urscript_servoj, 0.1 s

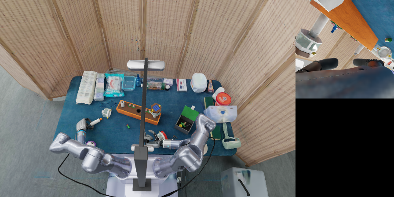R joints 56 -87 -18 -101 -101 53 -148, 267 -30 122, 94 31 -11, -31 73 -60, 28, tips -11 100 117, -23 130 134, -28 82 85, -45 82 78, -63 85 73. L joints -23 -83 6 -80 42 69 -14, 361 410 10, 41 -59 -69, 82 57 0, 25, tips -5 93 119, 14 120 146, 16 84 79, 34 89 74, 51 88 66. Camera -188 -7 1331, 52 -1 -85, 2 -100 3
servoj([0.9772, -1.5137, -0.3178, -1.7649, -1.7670, 0.9328, -2.5815]) # right
rq_move(187) # right
set_thumb([-0.011, 0.100, 0.117]) # right
set_index([-0.023, 0.130, 0.134]) # right
set_middle([-0.028, 0.082, 0.085]) # right
set_ring([-0.045, 0.082, 0.078]) # right
set_little([-0.063, 0.085, 0.073]) # right
servoj([-0.4058, -1.4479, 0.1080, -1.4001, 0.7412, 1.2027, -0.2424]) # left
rq_move(193) # left
set_thumb([-0.005, 0.093, 0.119]) # left
set_index([0.014, 0.120, 0.146]) # left
set_middle([0.016, 0.084, 0.079]) # left
set_ring([0.034, 0.089, 0.074]) # left
set_little([0.051, 0.088, 0.066]) # left

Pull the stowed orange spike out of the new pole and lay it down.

rq_move(178) # right
servoj([-0.4209, -1.3535, 0.1025, -1.5304, 0.7289, 1.2233, -0.2113]) # left
rq_move(255) # left
set_index([0.014, 0.119, 0.146]) # left
